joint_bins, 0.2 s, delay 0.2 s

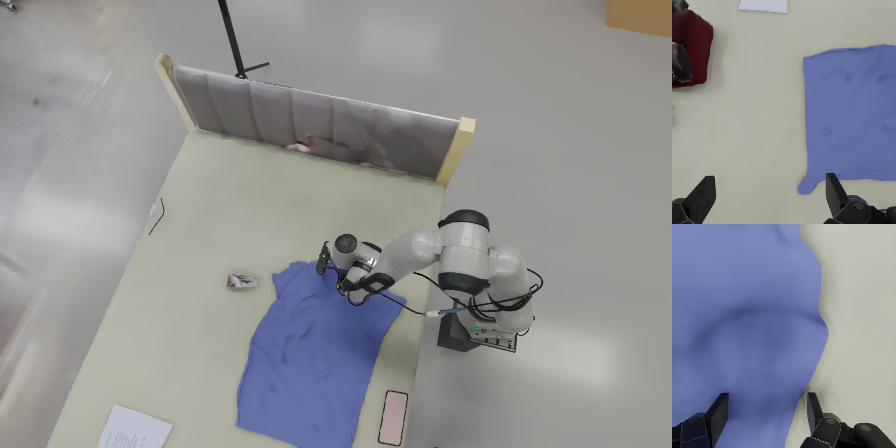R joints 15 24 -15 -136 16 158 -12, 499 -319 14, 0 0 -100, -6 -100 0, 67. L joints 7 -64 4 -163 -1 126 11, 346 351 385, 46 0 -89, -3 -100 -2, 89. Camera 417 149 1626, 9 -38 -92, -97 -24 0

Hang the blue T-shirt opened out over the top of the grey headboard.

128 128 128 127 128 129 128 79 128 128 128 128 128 128 128 255
